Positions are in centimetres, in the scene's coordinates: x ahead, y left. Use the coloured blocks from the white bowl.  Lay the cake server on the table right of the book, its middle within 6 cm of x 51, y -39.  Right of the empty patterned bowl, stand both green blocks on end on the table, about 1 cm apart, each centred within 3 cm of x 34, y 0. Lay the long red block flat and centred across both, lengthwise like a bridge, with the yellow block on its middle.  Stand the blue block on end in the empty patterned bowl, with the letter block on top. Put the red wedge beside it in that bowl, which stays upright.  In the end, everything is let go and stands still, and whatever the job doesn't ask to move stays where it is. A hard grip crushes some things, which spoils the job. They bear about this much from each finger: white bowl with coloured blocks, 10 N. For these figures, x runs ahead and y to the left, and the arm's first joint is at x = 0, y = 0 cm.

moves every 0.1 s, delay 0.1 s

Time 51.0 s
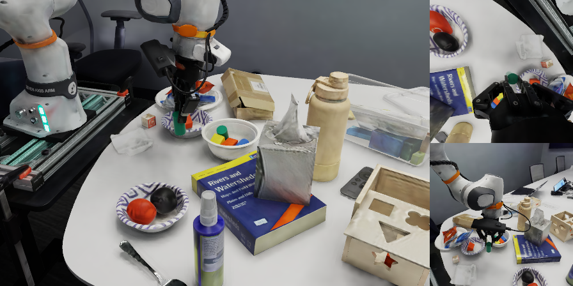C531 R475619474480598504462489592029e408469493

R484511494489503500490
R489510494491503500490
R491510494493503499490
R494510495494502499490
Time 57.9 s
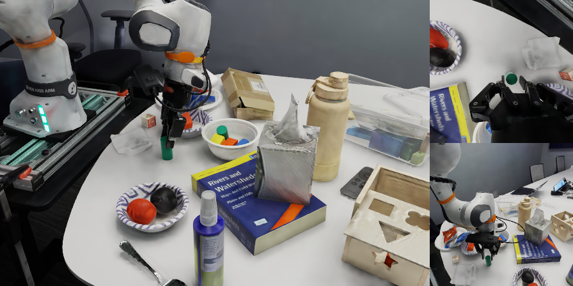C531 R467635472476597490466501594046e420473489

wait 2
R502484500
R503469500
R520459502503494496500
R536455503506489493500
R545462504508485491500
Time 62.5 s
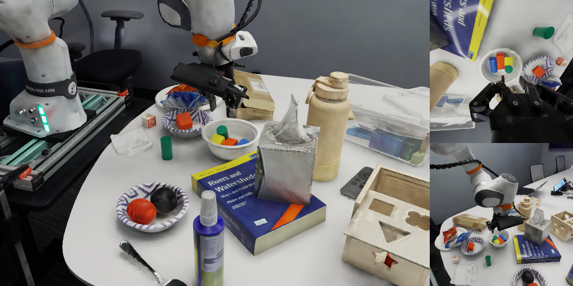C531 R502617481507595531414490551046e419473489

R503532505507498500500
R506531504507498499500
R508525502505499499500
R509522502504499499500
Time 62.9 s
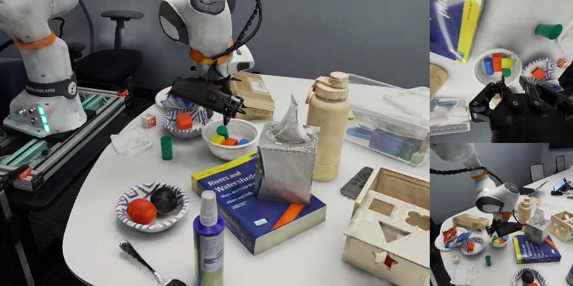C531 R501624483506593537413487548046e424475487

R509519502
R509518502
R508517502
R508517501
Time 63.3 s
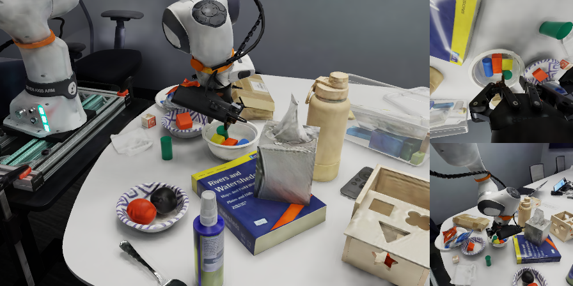C531 R501628485505592539412485546046e428477485

R508517500
R509518499
R508518499
R506517499
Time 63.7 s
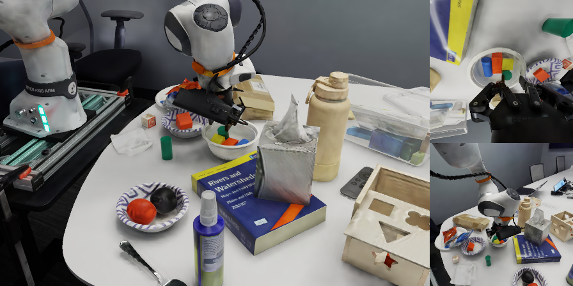C531 R502629486505591540412485546046e429478485

R505517498
R504516498
R503516498
R503516498
R503516498
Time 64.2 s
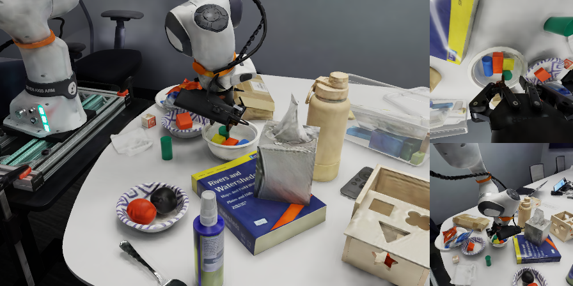C531 R502630486506591540412486546046e430478485

R502515499
R499514501
R497510502
R498504501
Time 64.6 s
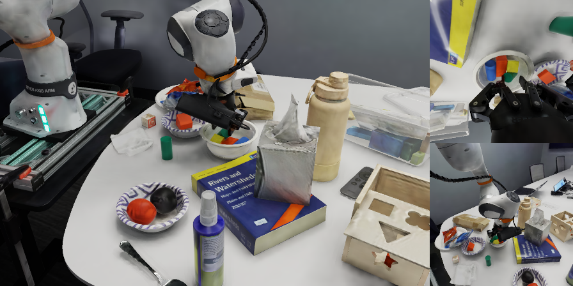C531 R503633485507592539413486547046e433480483

hold
R503494498
R505490497
R504491497
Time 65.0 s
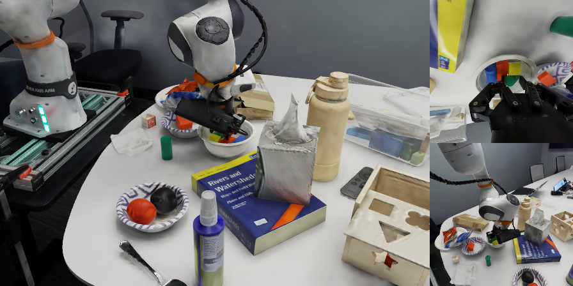C531 R502636486505592540413485546046e434481483

R502491498
R500493499
R498495500
R497497501
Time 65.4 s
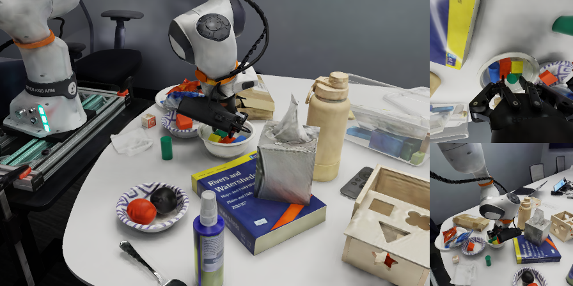C531 R504634485507592539413487547046e434481483

R495499501
R495500502
R495500502
R497500501
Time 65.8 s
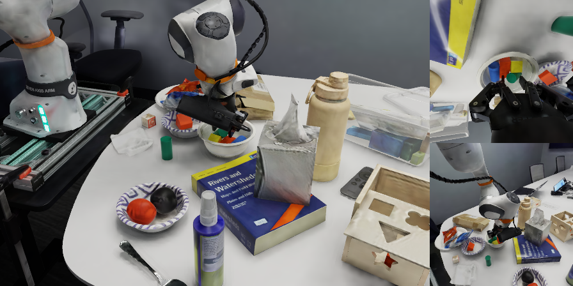C531 R504634485507592539413487547046e433481483

hold
hold
hold
hold
R501499500500501501460
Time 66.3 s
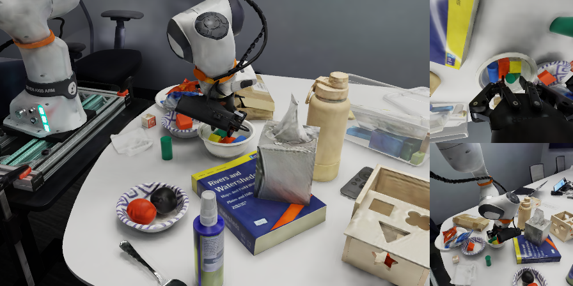C531 R503634485507592539413486547046e433480483

R501499500500501501460
R501499500500500501460
R501499500500500501466
R501499500500500500467
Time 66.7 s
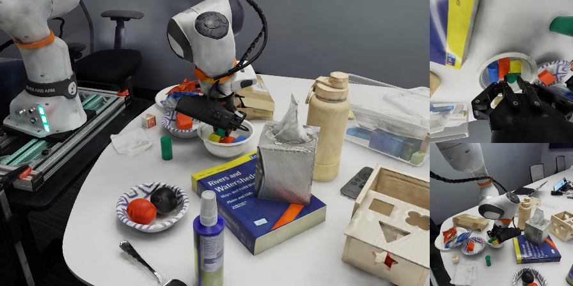C531 R503633485507592539413486547033e433480483

R501500500500500500467
R499485499
R497471498
R493455495499500501490
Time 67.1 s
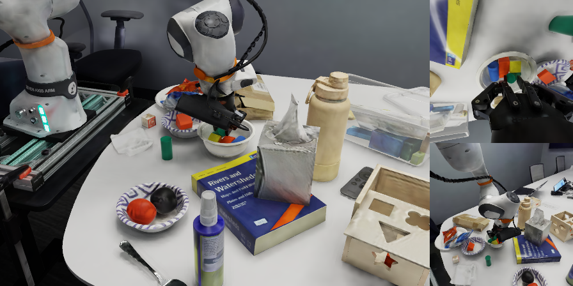C531 R503632485506592540413486547033e431479484

R489446492497501501490
R481439485493503502490
R475436481490505504490
R470450481486508506490
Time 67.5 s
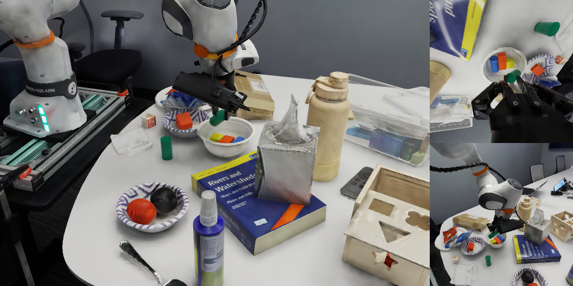C531 R502617482505593537414485549033e421474488

R468465483484509506490
R467490489482511508490
R467509493480512509490
R470524496479512509490
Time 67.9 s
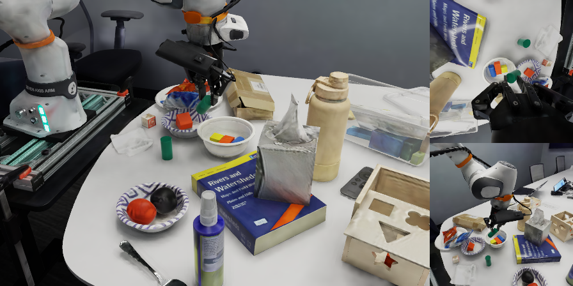C531 R493607476499598521421486559033e406469493

R475533497478512508490
R479534498479512506490
R485532498482511505490
R490529499485509503490
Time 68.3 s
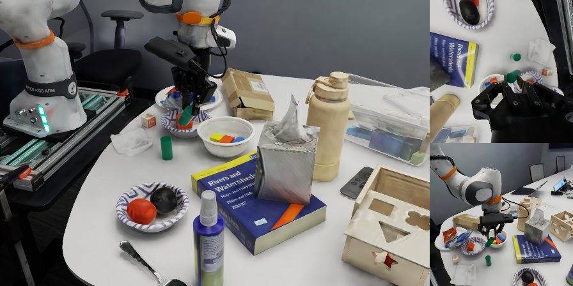C531 R482614475488599499430492571033e405469495

R499522499491505501490
R503520501495503499490
R506519501497502498490
R506519502498502498490
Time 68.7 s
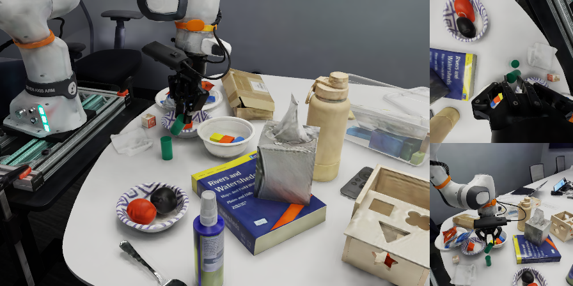C531 R478619474483598489436498576033e409469494

R506519503498501498490
R506519504499500499490
R506518504499500499490
R507517505499500498490
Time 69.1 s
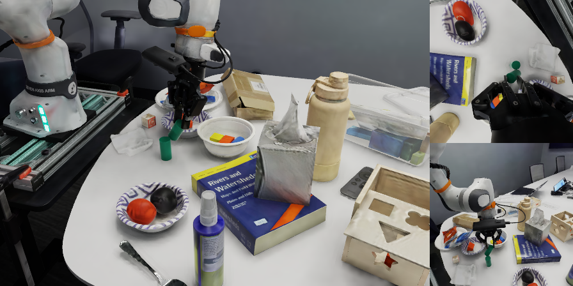C531 R476622473481597485437500578033e412470493

R508516505
R509513505
R510511505
R510509505
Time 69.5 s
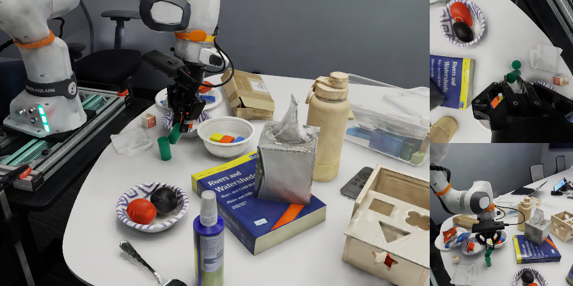C531 R476625473481597484438501579033e414471492

R510508505
R510507505
R510507505
R508507504
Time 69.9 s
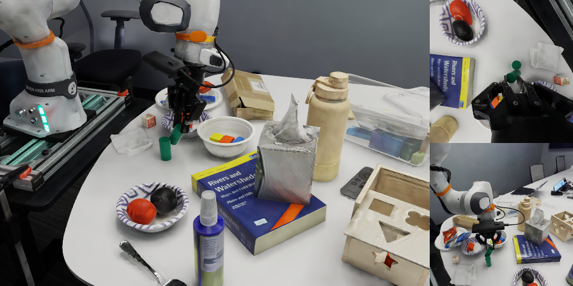C531 R476625473482597484438501578033e415471492

R506505503
R504503501
R503500500
R503499499
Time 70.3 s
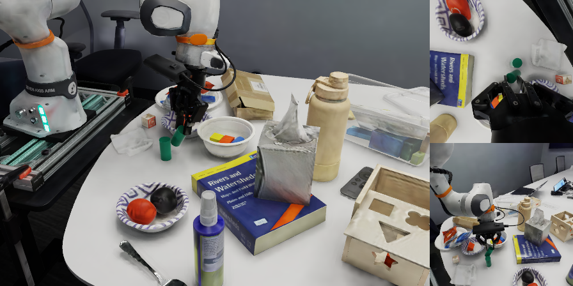C531 R478627474483597485437501578033e416471491

R502498499
R500499500
hold
hold
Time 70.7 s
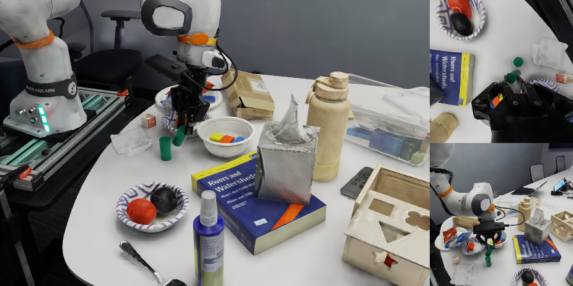C531 R478627474484598485437502578033e417472491

hold
R498500499495506498490
R498501499490512496490
R497502499487516493490
R497503502487517492490
R496503504487518491490
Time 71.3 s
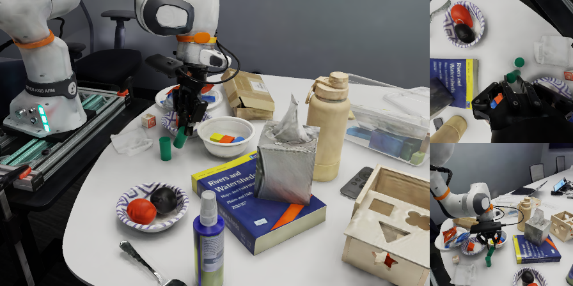C531 R479627472486596476447513584033e417472491

R496503504487519490490
R495502503486519490490
R494502501486519491490
R493502499485519492490
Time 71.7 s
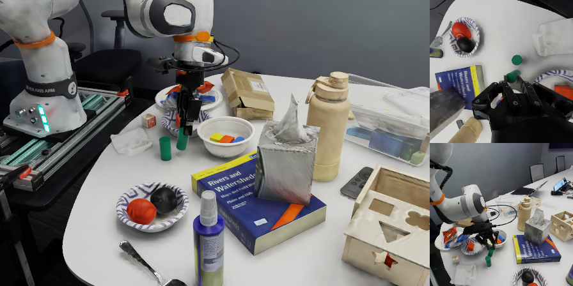C531 R479628473490593465465529589033e418472492

R493502498484519492490
R495502497484519492490
R497502497484519492490
R499505497488514494490
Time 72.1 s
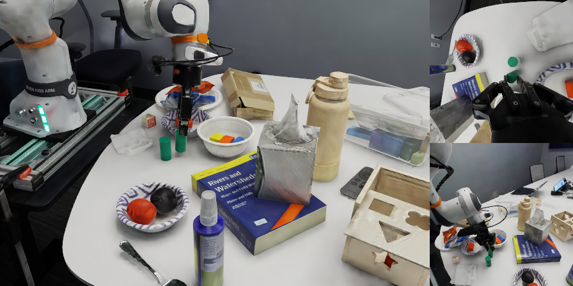C531 R477629473491588454487545588033e420473493

R500507497492508497490
R500508497495504499490
R500508496497502501490
R500508496497501501490
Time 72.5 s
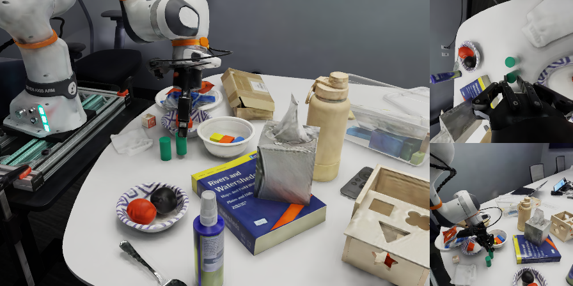C531 R477631473491586449497551586033e424474493

R499507496497501501490
R499504496497500502490
R499502497
R499500497
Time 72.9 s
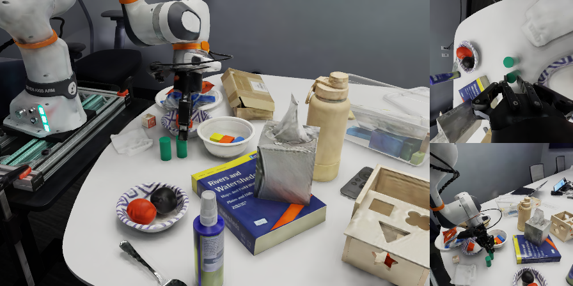C531 R477633473491586449497551586033e426475492

R499499497
R498498496
R499499497
R499499498
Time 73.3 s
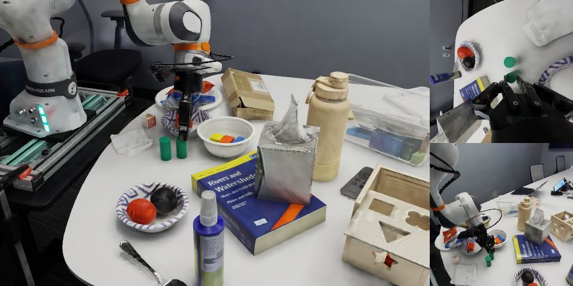C531 R477633473490585448497552585033e427476492

hold
hold
hold
hold
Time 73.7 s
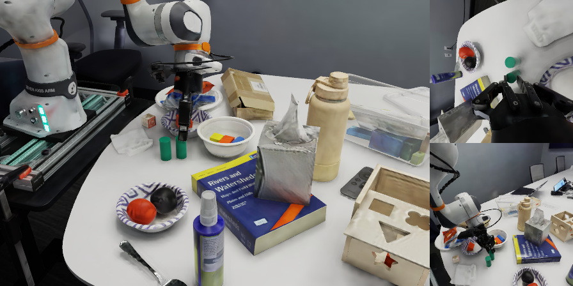C531 R477633472490584447496553585033e427476493

hold
R500500501501500500517
R500500501501500500517
R500500501501500500517
R500500501501500500510
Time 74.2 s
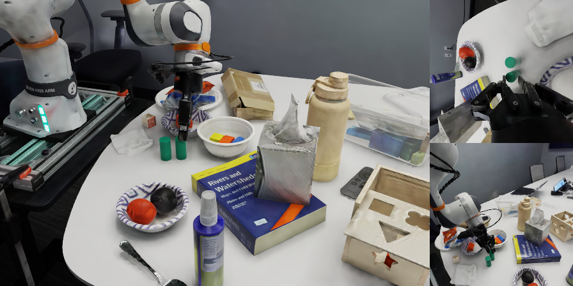C531 R477633472490584447496553585044e427476493

hold
hold
hold
R500485501
R501470501
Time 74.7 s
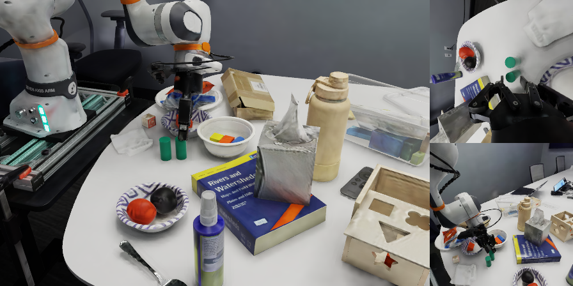C531 R477633472489584447496553585049e426475493

R515458504504503498516
R526451506506506496516
R533458507509510494525
R536468507511513493516
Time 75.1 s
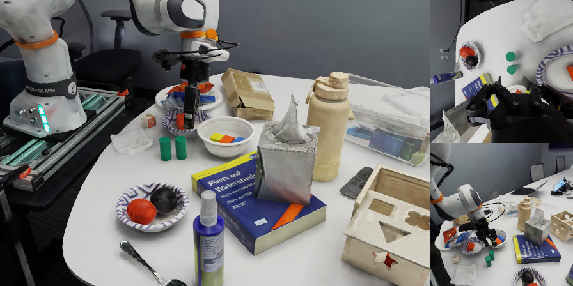C531 R482624475488588453502547588063e420473494

R532483506513515493512
R529494505515516493505
R526502505516516493500
R525508504517516492500
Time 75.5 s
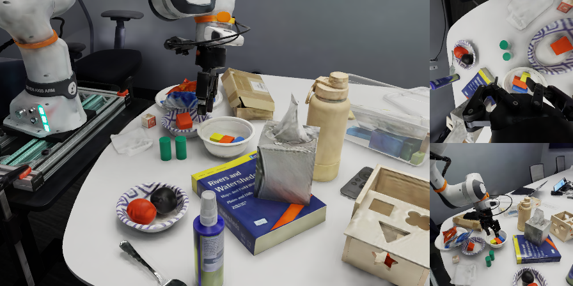C531 R492618477489594468520534592077e417472495

R518509502512511495500
R517510502511510495500
R516510503511510495500
R516509504511510495500
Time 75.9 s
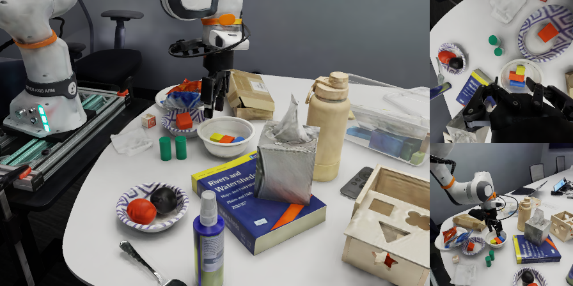C531 R497619479491598482534520592077e419472493

R512507501508507496500
R511506501507506497500
R511506502506505497500
R512506502507506496500
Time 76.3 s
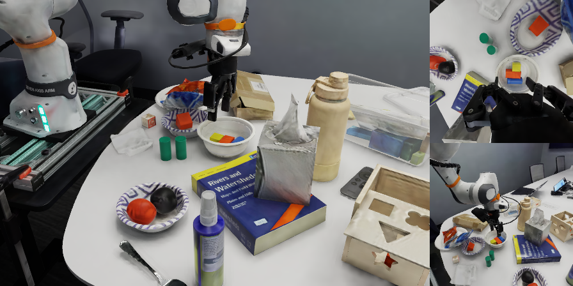C531 R501620479493599491543511590077e421473491

R512506502507506496500
R512506502507506496500
R509505502505504497500
R506504502503502498500
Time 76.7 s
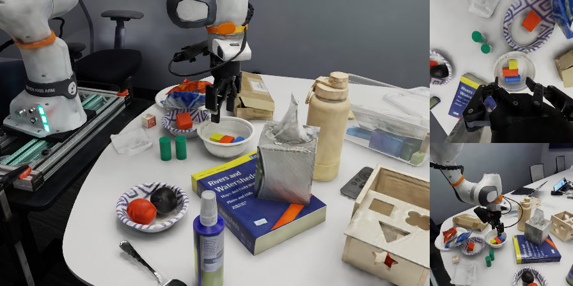C531 R503621480496600498549503587077e422474490

R504504501
R503503501
R503503501
R503502501
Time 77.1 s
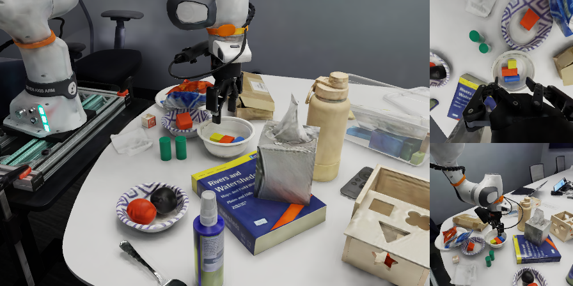C531 R504622480497600500550502586077e423474490

R502502501
R501502500
hold
hold
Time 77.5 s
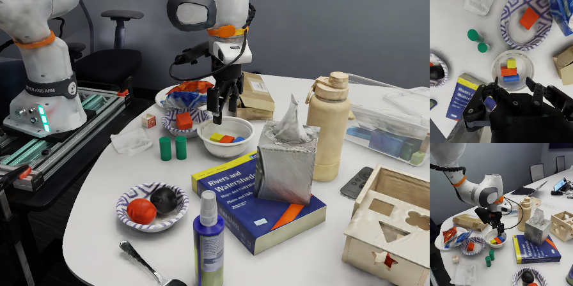C531 R504622480497600500550501586077e423474489

hold
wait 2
R500513501501498501500
R500526502501497502500
R500525501501497502500
